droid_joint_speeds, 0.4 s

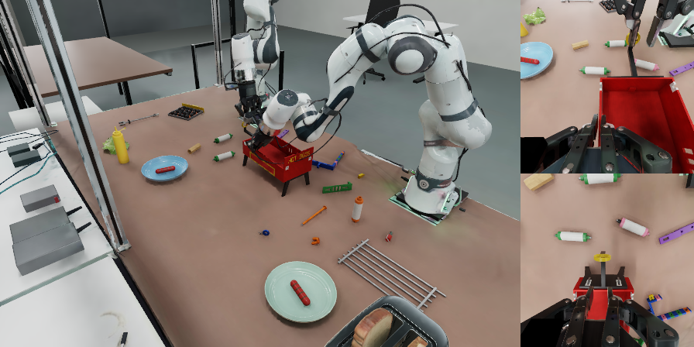R joints 22 -13 25 -146 18 142 127, 305 -166 201, 0 19 -98, -100 5 0, 25. L joints -22 28 -33 -119 -40 166 80, 381 -47 130, -3 -57 -82, -100 4 1, 5. Camera 1126 908 806, -53 -65 -55, -78 63 0

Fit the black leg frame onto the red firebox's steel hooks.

[0.00, 0.00, 0.00, 0.00, 0.00, 0.00, 0.00, 0.71, -0.04, 0.03, 0.05, 0.04, 0.03, -0.04, -0.04, 1.00]
